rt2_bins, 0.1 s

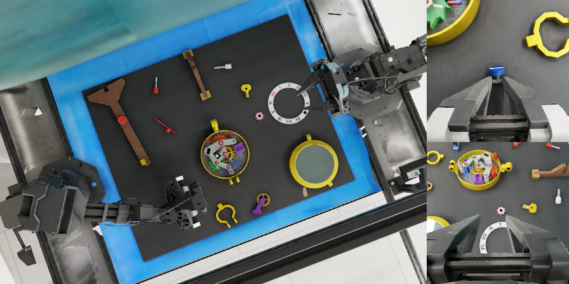R -1 -247 203, 0 82 -58, 100 1 1, 30. L -150 116 24, -2 -56 -83, -100 0 2, 14. Camera -108 43 1361, 7 -2 -100, -35 -94 0

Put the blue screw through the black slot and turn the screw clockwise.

0 128 128 128 128 128 128 115 128 128 131 128 128 128 255
